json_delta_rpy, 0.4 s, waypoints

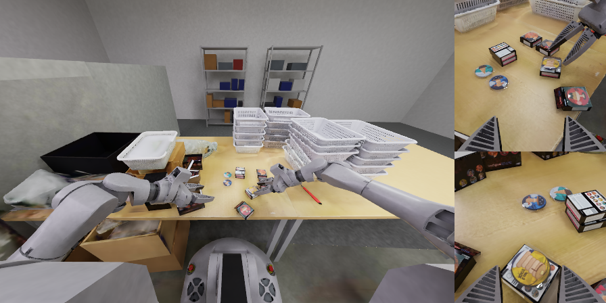R 398 -156 62, 31 64 -71, 90 -43 0, 70. L 276 123 168, 51 -57 -64, -75 -67 0, 77. Base. Camera -116 24 652, 84 0 -54, 1 -100 0

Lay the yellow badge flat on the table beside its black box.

{"right": {"position": {"x": 7.3, "y": 13.0, "z": -6.0}, "rotation": {"roll": 0.2, "pitch": -0.1, "yaw": 0.0}}, "left": {"position": {"x": 0.1, "y": 0.1, "z": 0.0}, "grip": 0.65}, "base": {"forward": -0.3, "left": -0.1, "turn_left": 0.0}}
